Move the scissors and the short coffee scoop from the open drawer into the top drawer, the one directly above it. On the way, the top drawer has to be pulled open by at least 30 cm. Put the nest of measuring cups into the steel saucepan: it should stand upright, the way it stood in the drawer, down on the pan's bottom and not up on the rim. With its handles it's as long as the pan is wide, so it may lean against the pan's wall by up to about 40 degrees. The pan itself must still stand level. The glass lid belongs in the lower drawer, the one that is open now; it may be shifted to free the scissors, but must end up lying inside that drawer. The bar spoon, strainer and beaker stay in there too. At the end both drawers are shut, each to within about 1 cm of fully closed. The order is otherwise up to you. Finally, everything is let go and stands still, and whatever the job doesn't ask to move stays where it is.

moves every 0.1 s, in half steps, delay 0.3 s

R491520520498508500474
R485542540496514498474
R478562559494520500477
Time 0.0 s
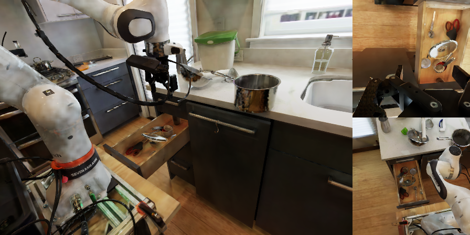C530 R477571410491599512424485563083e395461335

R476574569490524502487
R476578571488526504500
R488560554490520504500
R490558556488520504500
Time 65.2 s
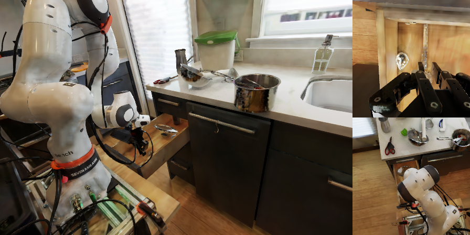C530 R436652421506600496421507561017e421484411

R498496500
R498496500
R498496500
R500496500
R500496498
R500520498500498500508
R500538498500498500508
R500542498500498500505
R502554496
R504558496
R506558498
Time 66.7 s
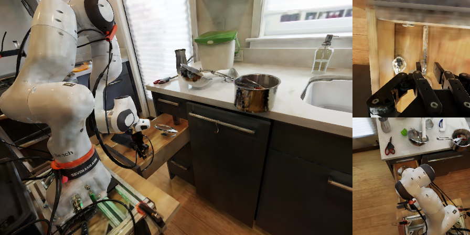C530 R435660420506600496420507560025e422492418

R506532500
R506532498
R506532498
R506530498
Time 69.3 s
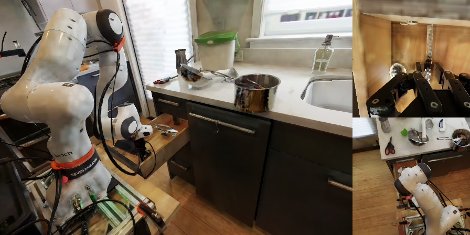C530 R436667420506600496421507561021e425500423

R500498498500500500488
R500498498500500500488
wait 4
R510472510
R519448525
R527406537
R531370541
R525342539496502504490
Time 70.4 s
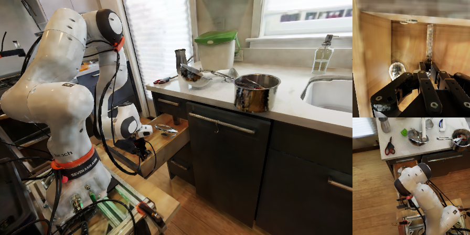C530 R436666422506600497420507560012e424497420

R517326531496502508490
R511320526496502510490
R509320524494500512490
R511326530494500512490
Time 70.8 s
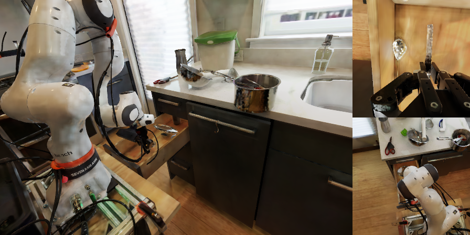C530 R441650429506600496421507561012e423482407

R513330536494500512490
R519340549492500510490
R522346561492500508490
R528354573490502504490
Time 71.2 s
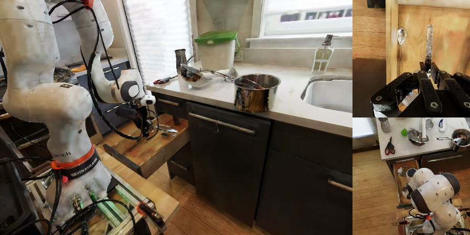C530 R444626434500600494421504561012e419465385

R534362579490502500490
R536366581490502496490
R539370583490504492490
R545374585490506488490
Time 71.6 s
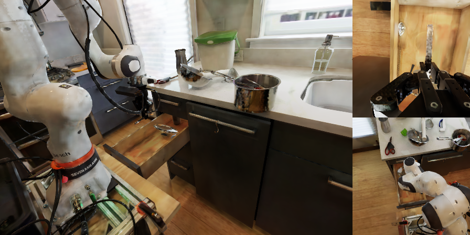C530 R447604444497600491420503560012e414460370

R553378590490506486490
R555404590492508486490
R557428590494508486490
R557452588494510486490
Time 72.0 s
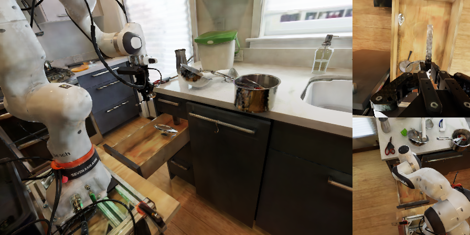C530 R453583457500600491420506560012e413459367

R546476567492508490490
R550492570492508492490
R554500578494510492490
R561502588496510492490
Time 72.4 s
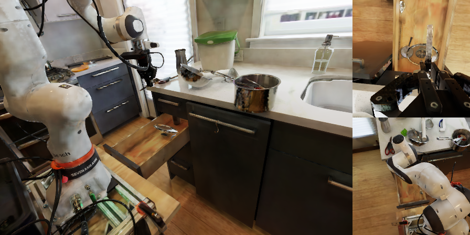C530 R458574467504600492421508561012e414460371

R550502574496508494490
R552508576496508494490
R554514580496508496490
R557516590498508498490
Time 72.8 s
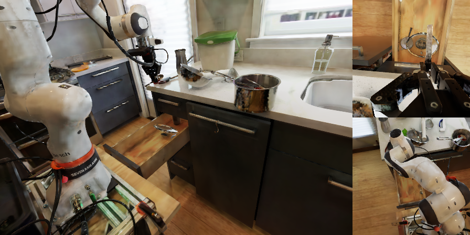C530 R465573477505600494422508562012e417463379

R548516576498508498490
R548518580498506500490
R547520584498506502490
R551518594498506502490
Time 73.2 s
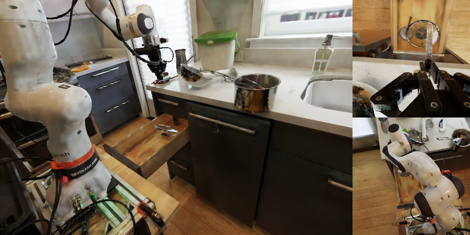C530 R471574486507600496423508563012e420466386

R542516577
R544524581
R542528579
R542528579498502502490
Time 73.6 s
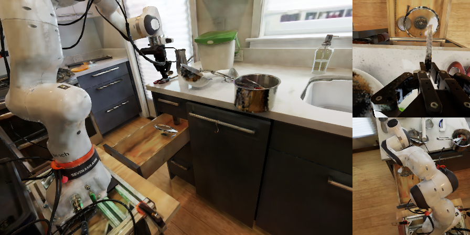C530 R477576495507600497424507565012e424471394

R534538569
R526544555
R519544543
R511534532
